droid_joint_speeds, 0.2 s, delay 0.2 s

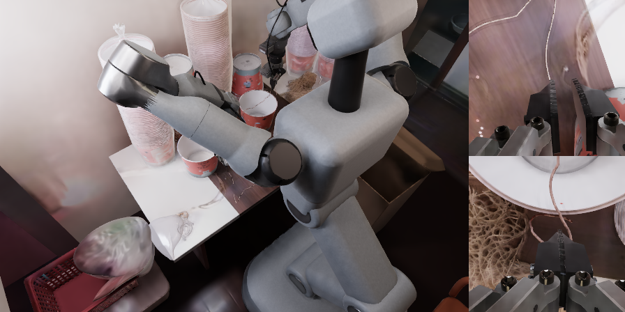R joints -113 -61 49 93 56 -11 -47, 471 -251 156, -1 0 -100, 99 16 -1, 0. L joints 115 59 -62 -130 18 -20 38, 277 136 126, 2 -5 -100, 34 94 -4, 12. Camera -283 525 1088, 48 -36 -80, -61 -79 -1

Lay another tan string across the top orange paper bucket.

[0.00, 0.00, 0.00, 0.00, 0.00, 0.00, 0.00, 1.00, 0.18, 0.15, 0.02, 0.03, 0.34, -0.05, -0.05, 0.88]
